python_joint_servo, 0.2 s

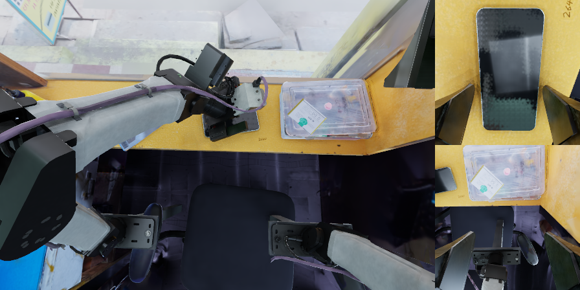R joints -12 84 109 -86 -5 -11, 273 -299 315, 48 -2 -88, 0 -100 1, 87. L joints -35 111 67 -21 24 39, 309 -27 23, 10 -56 -82, -98 -18 1, 87. Camera 108 -19 578, 22 3 -97, 4 -100 -2
right.servo_j([-0.214, 1.473, 1.905, -1.507, -0.088, -0.187])
right.gripper.move(0.087)
left.servo_j([-0.611, 1.929, 1.173, -0.360, 0.413, 0.674])
left.gripper.move(0.087)

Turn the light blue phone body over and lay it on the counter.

left.servo_j([-0.612, 1.928, 1.167, -0.364, 0.408, 0.669])
